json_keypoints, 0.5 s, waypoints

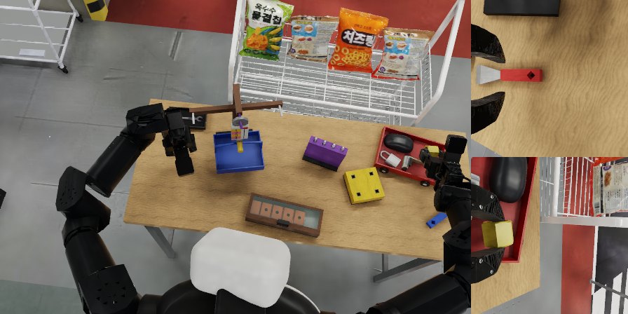R 618 -611 56, 72 -17 -67, -12 -99 12, 36. L 533 221 64, 13 4 -99, -31 95 0, 47. Camera -8 16 1328, 39 2 -92, 9 -100 2
{"right": {"points": [531.1, -590.6, 135.6, 621.4, -583.7, 52.2, 614.7, -638.6, 58.9]}, "left": {"points": [517.2, 216.0, 182.9, 522.8, 252.9, 64.0, 543.3, 189.2, 64.0]}}

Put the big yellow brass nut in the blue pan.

{"right": {"points": [524.8, -531.7, 194.8, 613.9, -541.5, 114.4, 611.5, -561.2, 116.7]}, "left": {"points": [517.6, 215.9, 182.2, 523.1, 253.1, 63.3, 543.8, 188.7, 63.4]}}
